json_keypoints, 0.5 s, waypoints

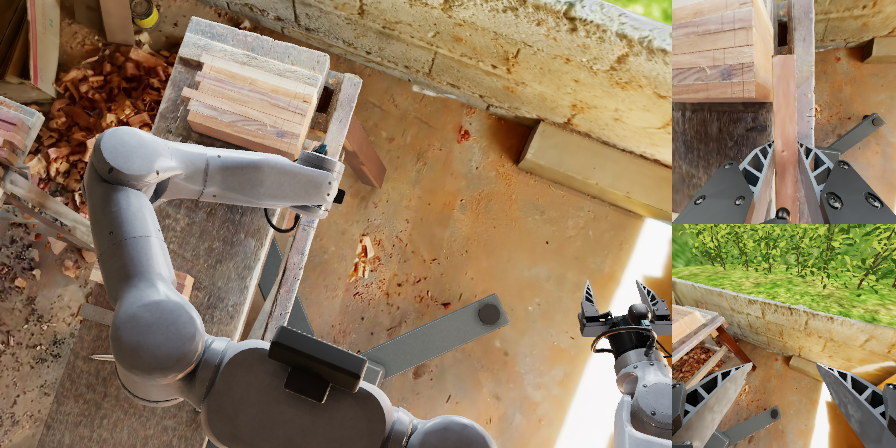R 357 -399 272, 76 30 -57, 38 -92 2, 78. L 360 164 77, 15 20 -97, 8 -98 -19, 20. Camera 55 -26 1646, 17 7 -98, 37 -93 0
{"right": {"points": [265.4, -435.0, 340.9, 338.4, -353.3, 271.4, 375.7, -444.3, 273.3]}, "left": {"points": [341.4, 140.2, 193.4, 361.2, 144.0, 73.4, 358.1, 183.1, 80.8]}}

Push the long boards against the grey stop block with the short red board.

{"left": {"points": [277.1, 192.0, 192.5, 295.8, 192.9, 73.5, 294.4, 212.7, 75.1]}}
